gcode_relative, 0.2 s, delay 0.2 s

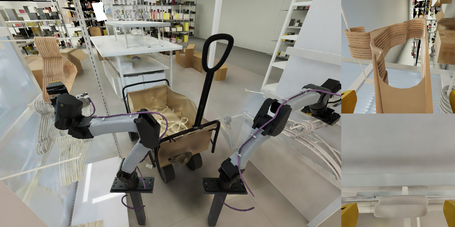R 213 -736 609, 24 -67 -70, -94 -35 1, 79. L 141 502 778, 85 47 24, 22 10 -97, 87. Camera -434 25 1053, 84 2 -55, 2 -100 -1

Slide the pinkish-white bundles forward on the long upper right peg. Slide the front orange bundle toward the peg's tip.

T1 G91 G1 X0.2 Y-0.8 Z-1.4 A0.0 B0.0 C0.0 S79.7
T2 G91 G1 X0.8 Y0.5 Z-0.4 A0.0 B0.0 C0.0 S88.2
